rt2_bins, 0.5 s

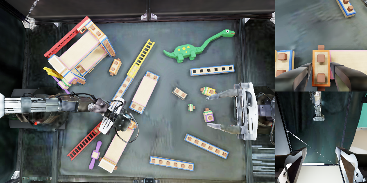R -7 -162 361, -2 98 20, -100 -2 0, 60. L -55 95 64, -34 -52 -78, -88 48 7, 31. Camera -6 5 862, 10 6 -99, 0 -100 -6

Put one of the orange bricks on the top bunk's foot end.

0 128 128 128 128 128 128 0 124 130 128 128 128 128 255
